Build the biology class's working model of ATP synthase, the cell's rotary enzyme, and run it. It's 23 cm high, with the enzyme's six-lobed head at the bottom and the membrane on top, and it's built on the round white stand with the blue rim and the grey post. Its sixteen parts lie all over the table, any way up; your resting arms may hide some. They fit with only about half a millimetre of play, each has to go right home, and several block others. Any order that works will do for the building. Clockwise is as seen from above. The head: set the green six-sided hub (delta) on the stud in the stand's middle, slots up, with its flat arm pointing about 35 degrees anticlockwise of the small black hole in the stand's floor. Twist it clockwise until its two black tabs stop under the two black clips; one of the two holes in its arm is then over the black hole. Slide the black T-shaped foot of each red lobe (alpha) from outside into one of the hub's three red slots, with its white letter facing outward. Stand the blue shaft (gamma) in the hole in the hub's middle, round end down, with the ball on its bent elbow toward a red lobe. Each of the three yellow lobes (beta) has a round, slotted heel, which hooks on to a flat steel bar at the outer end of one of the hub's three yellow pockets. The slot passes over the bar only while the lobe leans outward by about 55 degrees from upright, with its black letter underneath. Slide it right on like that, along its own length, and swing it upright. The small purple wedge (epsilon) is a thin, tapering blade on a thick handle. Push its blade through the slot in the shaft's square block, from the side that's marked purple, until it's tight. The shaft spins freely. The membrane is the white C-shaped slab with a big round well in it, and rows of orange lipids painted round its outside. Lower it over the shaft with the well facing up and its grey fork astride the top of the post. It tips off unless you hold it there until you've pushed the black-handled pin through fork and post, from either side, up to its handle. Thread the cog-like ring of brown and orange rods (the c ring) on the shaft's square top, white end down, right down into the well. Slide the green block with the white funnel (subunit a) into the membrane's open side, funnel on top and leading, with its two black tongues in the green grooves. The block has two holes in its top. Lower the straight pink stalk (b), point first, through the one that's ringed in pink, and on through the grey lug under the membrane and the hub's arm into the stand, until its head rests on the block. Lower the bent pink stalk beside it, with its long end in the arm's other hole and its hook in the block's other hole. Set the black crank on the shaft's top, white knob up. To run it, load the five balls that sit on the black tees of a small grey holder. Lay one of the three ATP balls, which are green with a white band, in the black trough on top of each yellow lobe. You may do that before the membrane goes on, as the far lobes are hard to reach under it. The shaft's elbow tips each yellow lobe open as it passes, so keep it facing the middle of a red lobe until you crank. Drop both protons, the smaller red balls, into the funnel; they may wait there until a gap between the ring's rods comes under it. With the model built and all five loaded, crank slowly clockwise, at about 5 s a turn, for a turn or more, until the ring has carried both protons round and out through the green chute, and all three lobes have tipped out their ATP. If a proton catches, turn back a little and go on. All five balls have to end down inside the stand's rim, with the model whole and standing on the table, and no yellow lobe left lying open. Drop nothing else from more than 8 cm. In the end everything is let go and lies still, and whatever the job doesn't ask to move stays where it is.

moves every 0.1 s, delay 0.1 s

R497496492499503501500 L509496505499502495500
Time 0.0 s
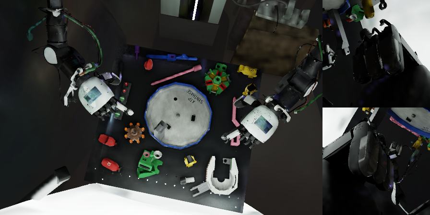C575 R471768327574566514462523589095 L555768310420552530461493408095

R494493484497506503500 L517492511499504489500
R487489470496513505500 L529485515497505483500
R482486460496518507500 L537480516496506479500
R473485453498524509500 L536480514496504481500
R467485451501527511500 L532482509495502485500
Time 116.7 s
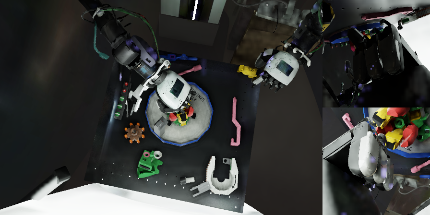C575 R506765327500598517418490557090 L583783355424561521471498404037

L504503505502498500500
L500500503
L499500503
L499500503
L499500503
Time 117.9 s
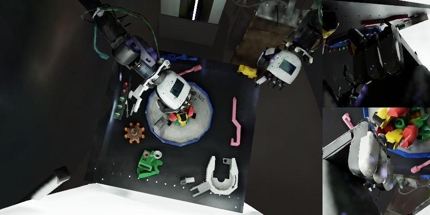C575 R506765327500598517418490557090 L584784357424562521473500404037

L494508502
L495507501
L495507501
L496505501
L496505501501501501500
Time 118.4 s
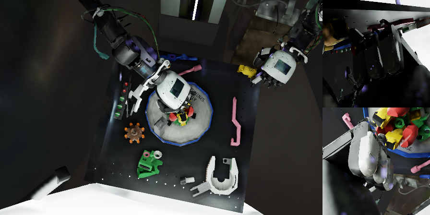C575 R506765327500598517418490557090 L581788359424561521473500404037

L496506500
L497505499
L497504500
L498502499499500500488
L499501499499500500488
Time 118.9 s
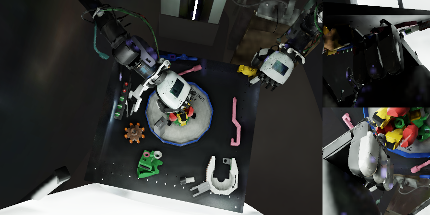C575 R506765327500598517418490557090 L580790359423560522473501404037

L499500499500500500493
hold
hold
L500499498
hold
L500500499500500500471
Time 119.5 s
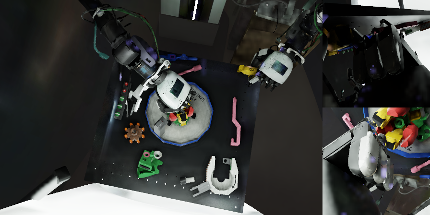C575 R506765327500598517418490557090 L580790359423560523472501404031

L500500499500500500471
L500500500500500500476
L500500500499500500476
L500500500499500500476
hold
hold
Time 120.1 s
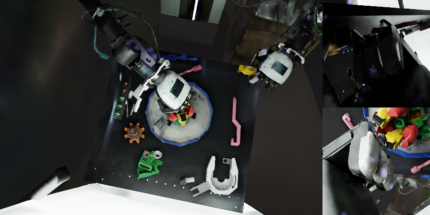C575 R506765327500598517418490557090 L580790359423560522472501404027

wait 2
L500490500
L500480500
L500473499
L501471498
L501481498
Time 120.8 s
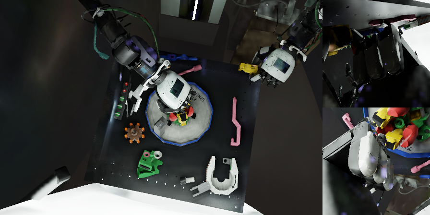C575 R506765327500598517418490557090 L580784359423560522473501404027

L501491498
L501497500
hold
hold
hold
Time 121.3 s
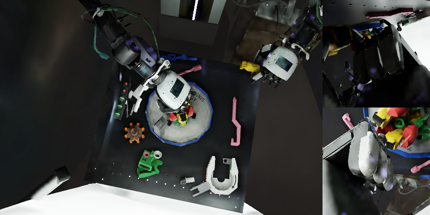C575 R506765327500598517418490557090 L580781359423560522473500404027

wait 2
R494493500499501499500 L494492492501495506490
R488487499499503498500 L488484484502491512490
R471478499499507495500 L482474469502485522490
R458472500499509493500 L477467460503481530490
R445471502499512491500 L479465456503480534490
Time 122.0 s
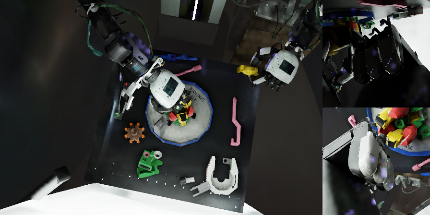C575 R500759327505599516420494560090 L575773352409540511488502401027

R438473504500514490500 L482466456503480535490
R435477510501515489500 L488468458502482537490
R435478513501515489500 L490468460502484538490
R434480516500516488500 L496469461502485538490
R434482519499515487500 L499469463502486539490
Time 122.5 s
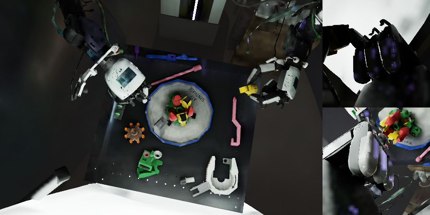C575 R476747330524596513433507574090 L569755331404478480518511402027

R436486523500515487500 L505472465500487540490
R437489524500515487500 L508474466500488540490
R448497521501511492500 L511478469499488540490
R460503518503508495500 L513479471498489540490
R478504510503504498500 L516484475497490541490
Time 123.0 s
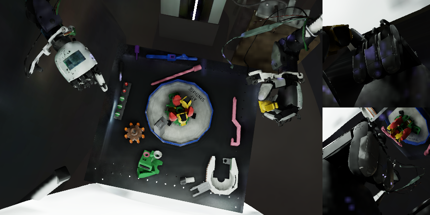C575 R449742339543590505452518586090 L576739313453420461526529408027

R492502505 L517487477497491541490
L517493479496491540490
L517496481495491540490
L516502485494492540490
L514506487494492540490
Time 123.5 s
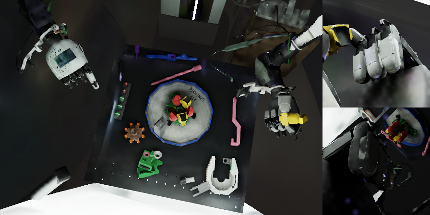C575 R447743340544590506453517587090 L588734303524409467516538409027

L510511489493492540490
L507515491492492540490
L502520493492492539490
L498523495492492539490
L491526497491491539490
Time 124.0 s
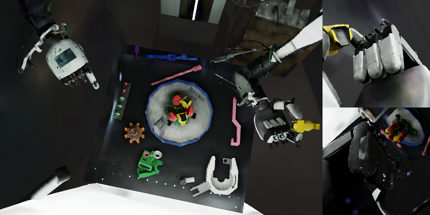C575 R447743340544589506453517587090 L595740300578439484506533406027

L485528498490491539490
L476530500489490539490
L471531501489490539490
L461532502489490538490
L455531503489489537490
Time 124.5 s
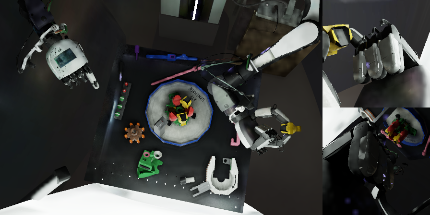C575 R447743340544589506453517587091 L590755301600503507506518402027

L446530505489488537490
L439529507489487537490
L435526509490487533490
L433523510491487530490
L443524511493489523490
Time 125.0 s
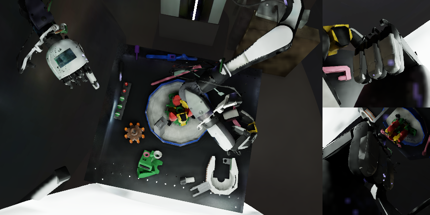C575 R447743340544589506453517587091 L567771305574563523524507403027

L453526511495490516490
L473523508499495507490
L487519504
L495511502
L498505501
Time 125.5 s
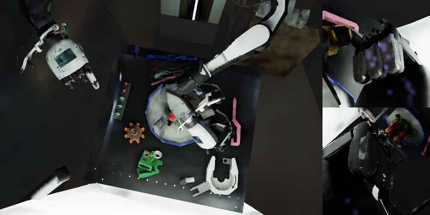C575 R447743340544589506453517587091 L552781309558577526533507406027

hold
hold
hold
L498501499
L498502499499501501490
L497503499
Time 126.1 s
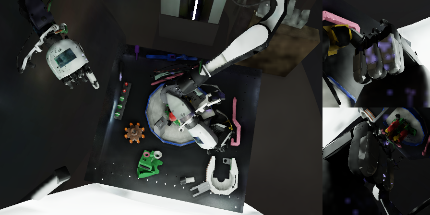C575 R447743340544589506453517587091 L552781309558577526534506406027

L497503499
L497504500
L497505500
L497505501
L500500500500500500490
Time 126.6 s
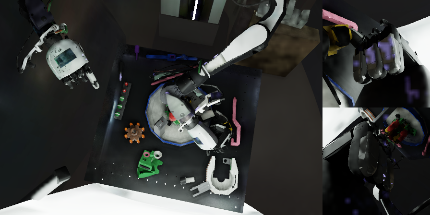C575 R447743340544589506453517587091 L552781308558578525534505406027

hold
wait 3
L500501500500500500515
L500501500500500500515
L500501500500500500513
L500500500500500500508
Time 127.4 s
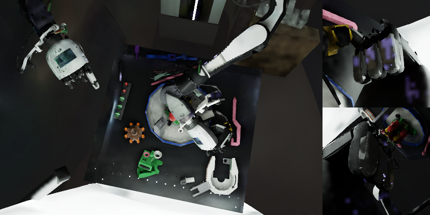C575 R447743340544589506453517587091 L552781308558578525534505406031

L500500500500500500506
L500500500500500500505
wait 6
L500495500
L500490500
L500479499500500500506
L501470496499499500506
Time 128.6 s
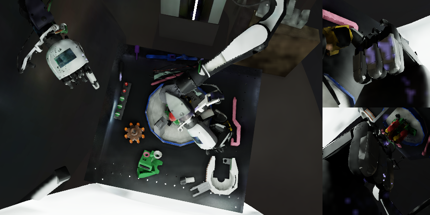C575 R447743340544589506453517587091 L552780309558577526533506406034

L507460480495501500505
L513456466491503499505
L512453454488510496500
L508453450487515493500
L499453450488520490500
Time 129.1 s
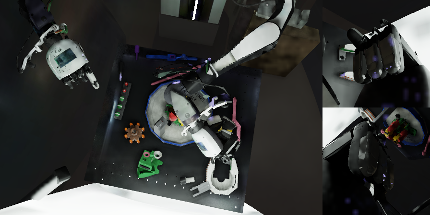C575 R447743340544589506453517587091 L555762296564576511524493403035

L492453453489523488500
L485451457488524486500
L483449460488524485500
L480446466488523482500
L477444470488523479500
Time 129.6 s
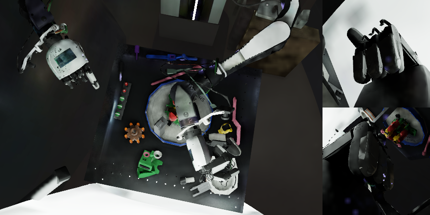C575 R447743340544589506453517587091 L549739274577555469480474406035

L472444478487523476500
L469445483486522475500
L466446492485521474500
L464446498484520473500
L461450508483519472500
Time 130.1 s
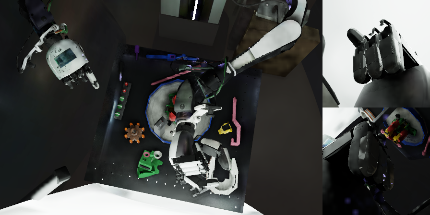C575 R447743340544589506453517587091 L530710267570502429431475432035

L459453514483517471500
L457461522482516470500
L456465527481516470500
L455474534480515469500
L456480538479515468500
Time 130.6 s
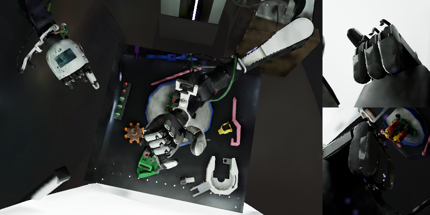C575 R447743340544589506453517587091 L509693277539452421410498457035

L458491543478514468500
L461498546478513468500
L466508547477511468500
L469514547477511468500
L477520545476510469500
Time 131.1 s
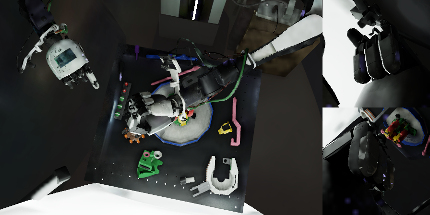C575 R447743340544589506453517587091 L488692300483417446412537471035

L482523544474509470500
L489534538474508468500
L493544534475507466500
L501547528475506467500
L507543523474505469500
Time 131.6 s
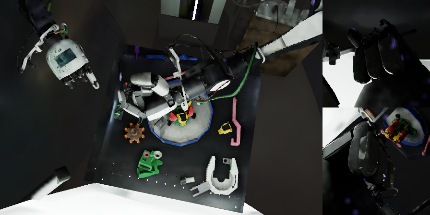C575 R447743340544589506453517587091 L479711320432428491436565459035

L515541515473504470500
L519543510472504470500
L526542502472502470500
L531540497472501470500
L536533491472501471500
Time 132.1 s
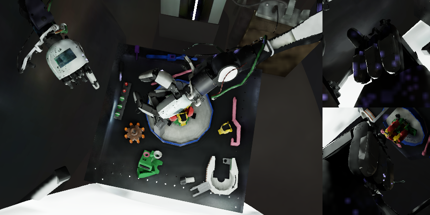C575 R447743340544589506453517587091 L489736327404483523472562427035

L539530488473500471500
L539524487475499473500
L537522490476500474500
L539526489480499471500
L542534487484498469500
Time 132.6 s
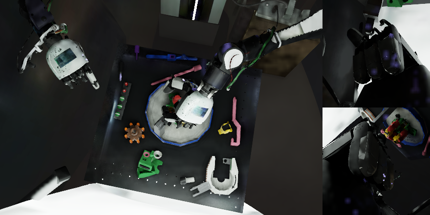C575 R447743340544589506453517587091 L507750321411541519494532405035

L546539483489495468500
L547541481491493468500
L545534481493492469500
L546529482493492469500
L547527482495491468500
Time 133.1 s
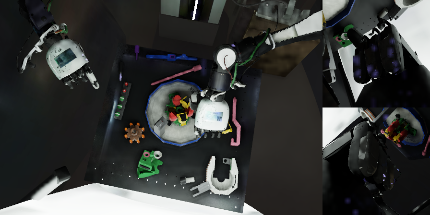C575 R447743340544589506453517587091 L531768311445584501517512402035

L548530483496491466500
L532527489498492473500
L516524496500494481500
L502513499501498491500
L496505500
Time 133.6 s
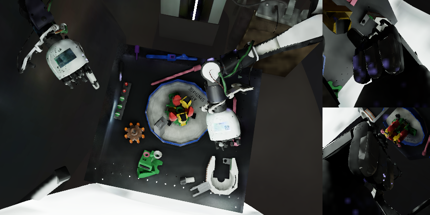C575 R447743340544589506453517587091 L547779307483598494531500405035

L496500499
L498498498
L498498499
L498498499
L498499499
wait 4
L504504500499499500500
L508508501
L509507501500499499500
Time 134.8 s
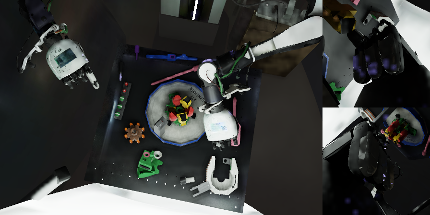C575 R447743340544589506453517587091 L547780306483598493531498405035

L510508502
L509506501500498499500
L510507500
L508505500
L508505500500498499500
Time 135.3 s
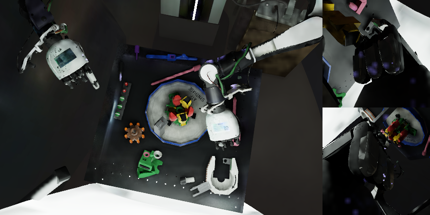C575 R447743340544589506453517587091 L549783307484598493532499405035

L508505500
L507505501
L506504500
L505503501500499499490
L505502501500499499490
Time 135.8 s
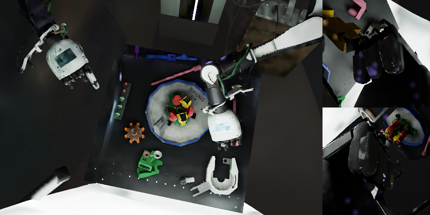C575 R447743340544589506453517587091 L550784307484598492533498406035

L504502502500499500494
L503503502
L504503501
L503502501
L502502502
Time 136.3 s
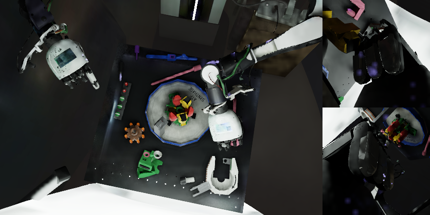C575 R447743340544589506453517587091 L551784306484598491533497406031

L502502502501500500471
L501502502501500500471
L501502501501499500477
L501502501501500500477
L500501502501500500477
L499501502
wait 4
L500491501
L500481501
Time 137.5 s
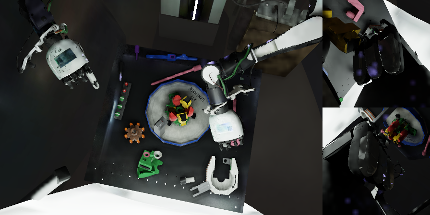C575 R447743340544589506453517587091 L552784307485599493534498406026

L499472498
L497465493496501501490
L497471489494500501490
L498483491495500501490
L498490492496500500490
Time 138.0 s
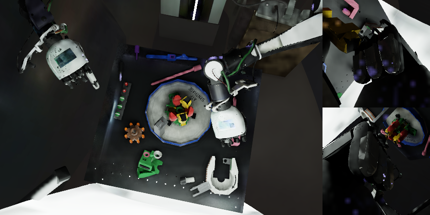C575 R447743340544589506453517587091 L552777309485599496534501406026

L498491493496501500490
L498491492496501500490
L498491492496501500490
L498493494497500500490
L499495496
